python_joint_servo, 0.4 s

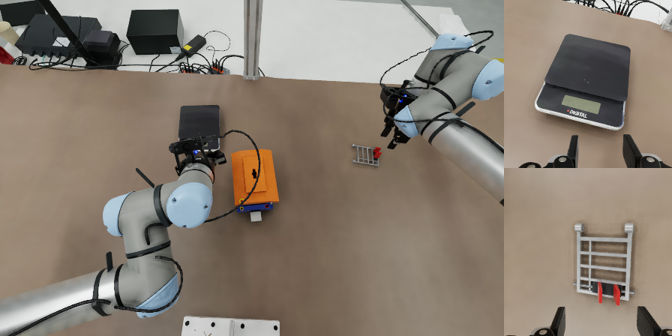R joints 68 -46 48 -96 143 -72, 661 -507 81, -37 7 -93, 92 -9 -38, 68. L joints -26 -129 -91 -99 -60 268, 554 115 121, 70 14 -70, 30 -95 10, 44. Camera 255 -28 725, 40 -1 -92, 4 -100 3
right.servo_j([1.186, -0.804, 0.838, -1.682, 2.492, -1.253])
right.gripper.move(0.068)
left.servo_j([-0.446, -2.258, -1.581, -1.721, -1.047, 4.684])
left.gripper.move(0.044)

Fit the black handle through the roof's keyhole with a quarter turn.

left.servo_j([-0.186, -2.124, -1.632, -1.599, -0.695, 4.617])
